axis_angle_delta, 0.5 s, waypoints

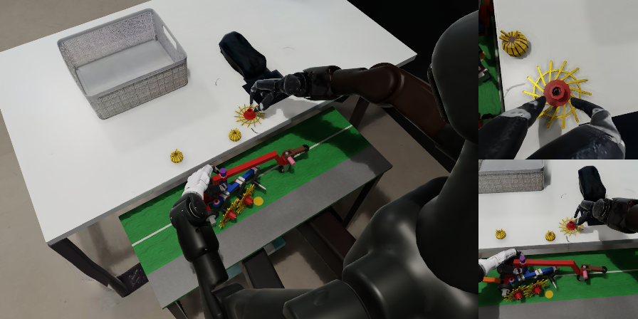R 624 -43 37, 6 51 -86, 99 -12 0, 29, tips 1 87 168, -1 135 183, -14 93 121, -32 100 124, -51 106 119. L 464 139 -30, -10 -71 -70, 99 -15 0, 19, tips -3 103 162, -4 147 168, 12 111 112, 28 109 113, 48 110 110. Camera -14 345 882, 48 -26 -84, -47 -88 0

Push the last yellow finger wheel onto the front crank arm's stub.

right position: 0.0 1.0 -2.4; rotation: -0.55 0.38 0.74 0.8; gripper: 3.7; index: 0.0 0.1 0.0
left position: 0.0 0.0 0.0; gripper: 0.0; thumb: 0.0 0.0 0.0; index: 0.0 0.0 0.0; middle: 0.0 0.0 0.0; ring: 0.0 0.0 0.0; little: 0.0 0.0 0.0
